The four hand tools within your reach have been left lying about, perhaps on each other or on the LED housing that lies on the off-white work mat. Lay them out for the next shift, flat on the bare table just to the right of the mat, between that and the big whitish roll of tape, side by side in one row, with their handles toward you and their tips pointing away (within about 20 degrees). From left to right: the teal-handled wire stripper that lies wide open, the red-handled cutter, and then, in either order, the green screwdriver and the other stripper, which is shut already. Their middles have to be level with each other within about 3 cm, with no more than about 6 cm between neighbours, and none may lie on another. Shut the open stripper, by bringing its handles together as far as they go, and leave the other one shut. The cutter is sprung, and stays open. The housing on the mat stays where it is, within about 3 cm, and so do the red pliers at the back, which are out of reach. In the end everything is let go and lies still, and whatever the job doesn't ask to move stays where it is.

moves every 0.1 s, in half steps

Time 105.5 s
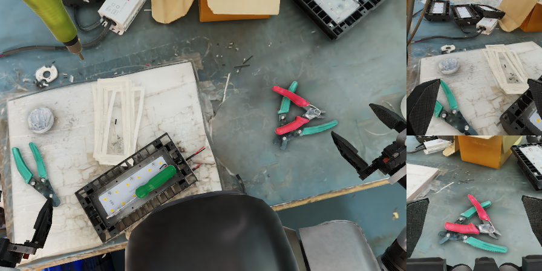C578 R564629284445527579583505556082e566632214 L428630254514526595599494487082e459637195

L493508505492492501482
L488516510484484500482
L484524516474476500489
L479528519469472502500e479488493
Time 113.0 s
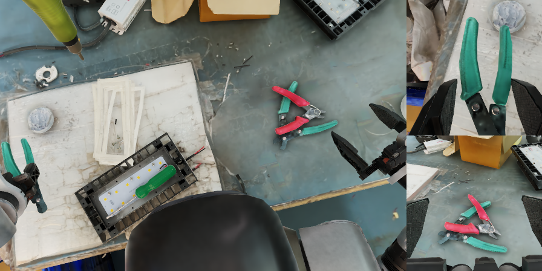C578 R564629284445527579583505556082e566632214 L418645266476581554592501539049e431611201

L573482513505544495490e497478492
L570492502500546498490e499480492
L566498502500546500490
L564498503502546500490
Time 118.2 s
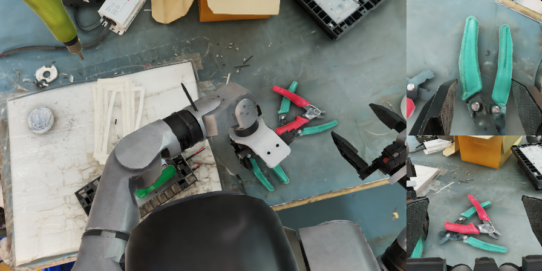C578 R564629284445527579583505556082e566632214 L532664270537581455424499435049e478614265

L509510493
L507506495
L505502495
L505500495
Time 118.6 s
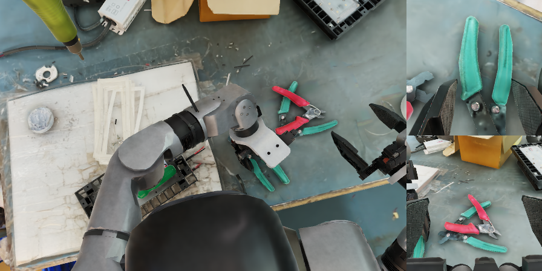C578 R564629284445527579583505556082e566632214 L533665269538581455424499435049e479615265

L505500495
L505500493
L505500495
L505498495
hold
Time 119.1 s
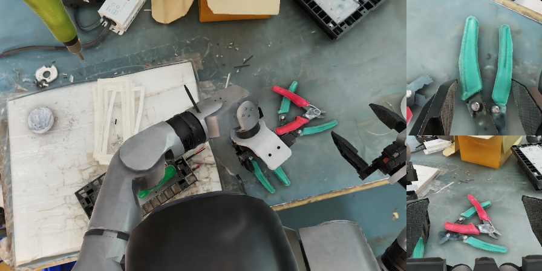C578 R564629284445527579583505556082e566632214 L533665269537581454423499436049e479615265

hold
hold
hold
hold
hold
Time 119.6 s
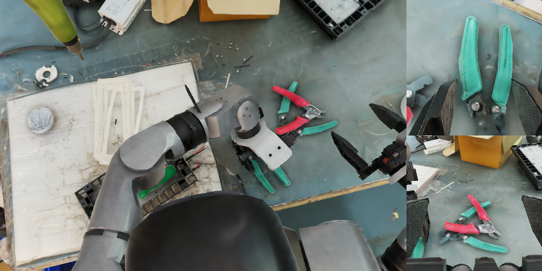C578 R564629284445527579583505556082e566632214 L533665269537581454423499436049e479615265

L502500500500500500517
L500500500500500500517
L500500500500500500514
hold
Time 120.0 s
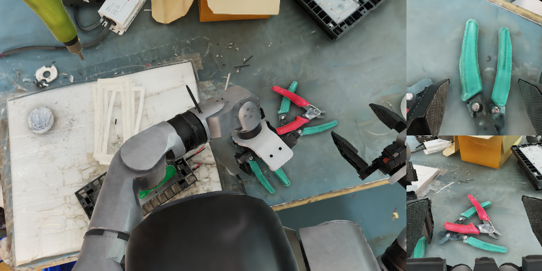C578 R564629284445527579583505556082e567631214 L533665268537581454422500437065e479614265

hold
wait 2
R497506504493494495500 L498470502500498500500
R495512507483488491500 L494440501
R495514507483488491500 L496444497
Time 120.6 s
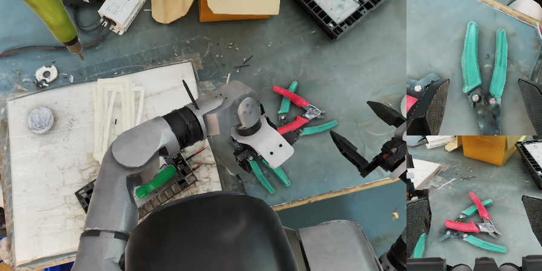C578 R563629285443531576581505559082e569630215 L532661269537582456423500436065e477612266

R495518505481488491500 L479450493494488497500
R495522507479486489500 L458452496494476497500
R495522509478484487500 L450448497494474497500
R495524509478484485500 L449460490495474495518
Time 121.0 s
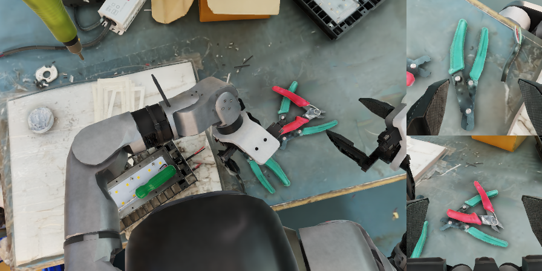C578 R562632287439545565575506566082e575626219 L524652269542581458432498427068e464607267

R495524509476482482500e539460524 L440470495495470495518
R497520510480486483500e533462521 L446480494495474495510
R495520509480486485500 L447484492495474495500
R492520511482484483500 L438486497495470493500
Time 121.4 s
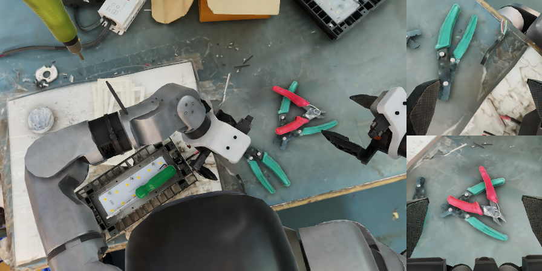C578 R560636288438559551568507573082e581619223 L512649269550579464446496416082e450605262

R495518509484484484500 L443488500497472493500
R499520510483486481500 L446486498497474493500
R498520512483484477500 L439486501497470493500
R499518510485486480500 L443488502497472495500
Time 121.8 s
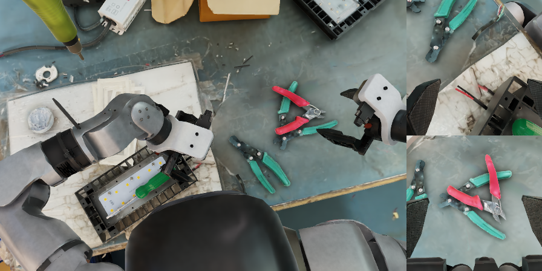C578 R558639290441571538560507580082e585614230 L500648269557577472464494407082e438604253

R501518510487486480500 L445488500499474494500e456502443
R500518512485484478500 L437488501499470494500e455500435
R500516512487484478500e509460538 L441488505501472494500
R500518512489484476500 L440484507501474494500
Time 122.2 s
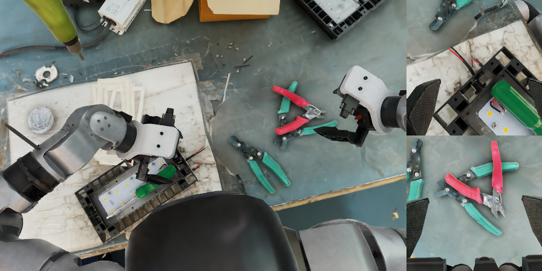C578 R558642291448582525551507586082e586608237 L489647269563576482481493402082e431603242

R496518514489482476500 L437486505499472492500
R496512514493484481500 L439488505499472494500
R498516512491486478500 L438488507501472494500
R498518514491484476500 L432488508501468494500
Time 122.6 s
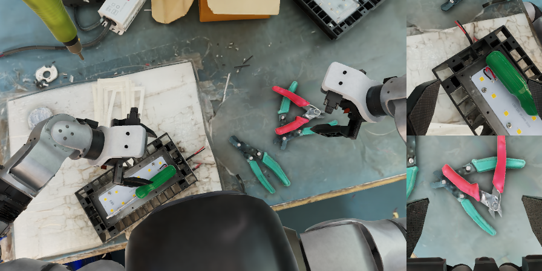C578 R556645293457589515542505591082e586603244 L477646270567573493498492400082e427600233

R500514514493484477500 L434490506501470494500
R501520508491484476500 L436488507501472494500
R502520510494482473500 L428488508501468494500
R506516513496484473500 L432490508501470496500
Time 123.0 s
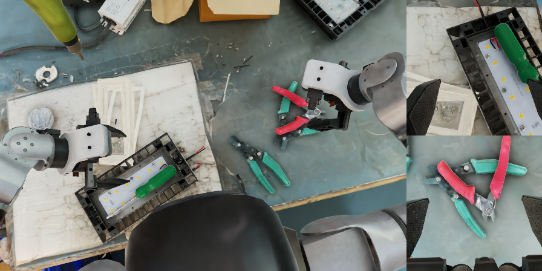C578 R554647295467594507530504595082e584600252 L465644270570571505517490402082e426596225

R511520510494486471500 L430490508501470494500
R510518512496486471500 L430490506501470494500
R508516513498486473500 L428492506501470496500
R511512508499494480500 L455494503500480498500
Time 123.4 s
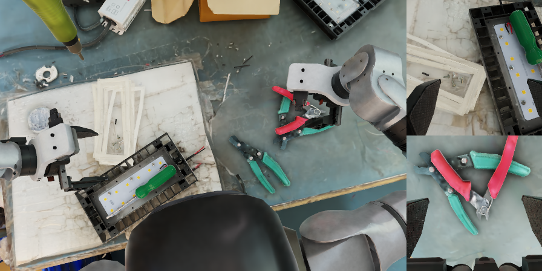C578 R553651296481598501520503598082e581600257 L455643271571569516531490406082e426593221

R509508509502496484500 L462498500500484498500
R506502513504494486500 L462500498498484500500
R500498516504492486500 L458500498498482500500
R502498516504494488500 L462500498498484500500
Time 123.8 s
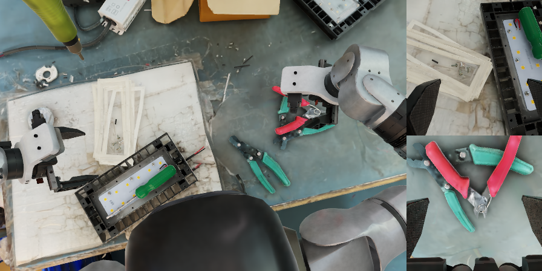C578 R554652296487599499517503599082e580601260 L451643272570568521538490408082e426593220

R504498513503496490500e494488511 L468500497500486500500
R506498513505498493500e495484509 L472500498500488500500
R504496511505498495500 L474500498498490502500
R502498510503498494500 L476500498498492502500
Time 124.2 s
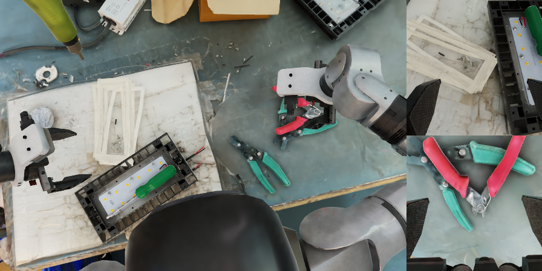C578 R554654296493600498513503599082e579600261 L447642272570567525543490410082e426592220

R502494514505498495500 L476502496498492502500
R502492516507498495500 L478502497498492500500
R502492514507500495500 L480502497498492500500
R502490514507500497500 L484502498498492502500
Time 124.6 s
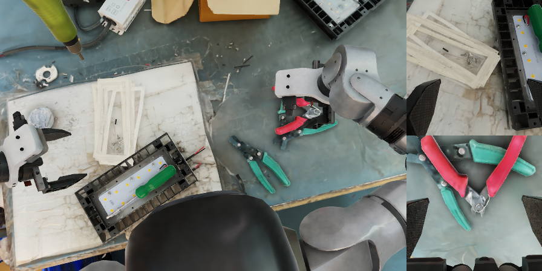C578 R554654297495600498511502599082e579600262 L445642272569567527545489411082e426592220

R500490514 L488502496
R500490514 L490502497
R502492512 L491502495
R501494508 L489502494
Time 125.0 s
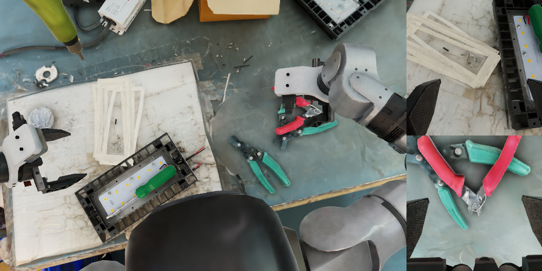C578 R554653298496600500511501599082e578600262 L444642272569567527546489412082e426592219

R499496506 L489502494
R499498504 L492502499
L494500501
hold
